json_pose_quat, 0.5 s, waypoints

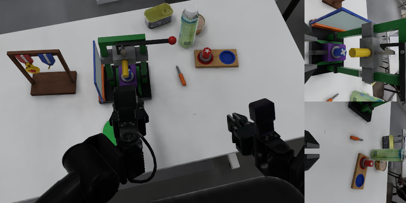R 376 -235 116, 76 14 -64, 18 -98 0, 10. L 463 46 142, 82 -4 -57, -6 -100 -1, 39. Camera 136 32 900, 39 -6 -92, -16 -99 0
{"right": {"position": [0.376, -0.235, 0.116], "rotation": [0.038, -0.902, -0.082, -0.422], "gripper": 0.010}, "left": {"position": [0.463, 0.046, 0.142], "rotation": [0.011, 0.886, -0.027, 0.463], "gripper": 0.039}}

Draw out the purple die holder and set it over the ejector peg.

{"right": {"rotation": [0.039, -0.902, -0.082, -0.422]}, "left": {"position": [0.476, 0.044, 0.087], "rotation": [0.011, 0.888, -0.027, 0.459], "gripper": 0.040}}
